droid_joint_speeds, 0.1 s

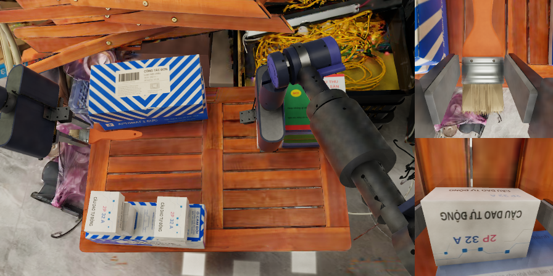R joints 161 -95 -133 2 42 63 -76, 640 -138 27, 10 1 -99, 99 10 10, 90. L joints 54 79 -72 -68 -44 84 56, 564 248 132, 4 -46 -89, -100 -10 0, 36. Camera 270 -94 884, 37 9 -93, 8 -99 -7

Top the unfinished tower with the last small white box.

[0.00, 0.00, 0.12, 0.01, -0.16, -0.01, -0.01, 0.00, 0.00, 0.00, 0.00, 0.00, 0.00, 0.00, 0.00, 1.00]
